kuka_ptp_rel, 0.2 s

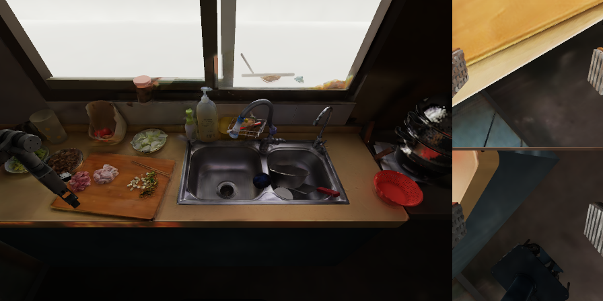R joints -123 50 132 -49 96 83 -12, 319 -826 299, 31 27 -91, -68 -61 -41, 81. L joints 62 70 -83 -70 -39 92 16, 479 585 281, 0 0 -100, -52 -86 0, 81. Torso joints 257. Base. Camera 61 -3 1009, 68 0 -73, 0 -100 1

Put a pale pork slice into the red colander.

SET_base({forward 9.9, left 0.0, turn_left 0.00})
